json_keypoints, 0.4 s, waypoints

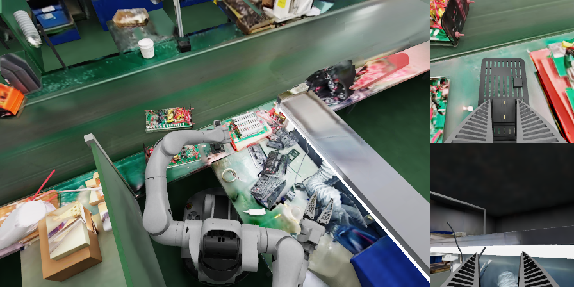R 220 -437 354, 87 -38 30, -40 -92 0, 59. L 686 66 84, 51 15 -85, 28 -96 0, 34. Camera -200 15 1346, 56 3 -83, 7 -100 1
{"right": {"points": [115.3, -391.6, 317.7, 235.8, -400.7, 354.3, 204.5, -473.1, 354.2]}, "left": {"points": [624.9, 48.0, 185.1, 694.1, 40.3, 83.8, 678.8, 91.8, 83.7]}}

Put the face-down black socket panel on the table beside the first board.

{"right": {"points": [115.2, -391.5, 317.8, 236.1, -400.0, 354.3, 204.4, -473.6, 354.3]}, "left": {"points": [641.6, 69.3, 141.5, 709.5, 68.5, 39.7, 693.0, 113.6, 39.7]}}
